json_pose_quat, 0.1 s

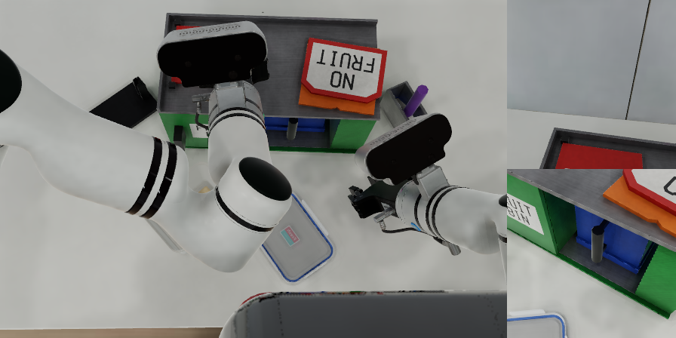R 312 -117 81, 41 22 -89, 50 -87 2, 27. L 463 68 185, 80 5 -60, 10 -99 4, 35. Camera 101 44 791, 32 -1 -95, -2 -100 0
{"right": {"position": [0.312, -0.117, 0.081], "rotation": [0.053, -0.938, -0.253, -0.230], "gripper": 0.027}, "left": {"position": [0.463, 0.068, 0.185], "rotation": [0.002, -0.894, -0.054, -0.446], "gripper": 0.035}}

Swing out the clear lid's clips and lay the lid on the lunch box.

{"right": {"position": [0.282, -0.066, 0.063], "rotation": [0.052, -0.940, -0.284, -0.183], "gripper": 0.026}, "left": {"position": [0.480, 0.086, 0.200], "rotation": [-0.004, -0.895, -0.056, -0.443], "gripper": 0.034}}
